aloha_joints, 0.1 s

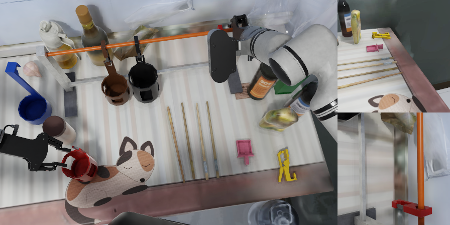R joints 92 71 -136 -59 82 63 -59, 579 -61 255, 60 23 -77, 71 28 64, 26. L joints 2 -59 81 75 51 105 275, 205 282 175, 4 -81 -58, -100 -7 2, 29. Camera 137 6 892, 31 7 -95, 21 -98 0
[0.037, -1.029, 1.415, 1.301, 0.890, 1.827, 4.793, 0.47, 1.603, 1.240, -2.368, -1.037, 1.423, 1.101, -1.034, 0.41]

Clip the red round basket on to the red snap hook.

[-0.039, -1.084, 1.492, 1.128, 0.984, 1.983, 5.040, 0.48, 1.602, 1.240, -2.368, -1.037, 1.423, 1.100, -1.034, 0.40]
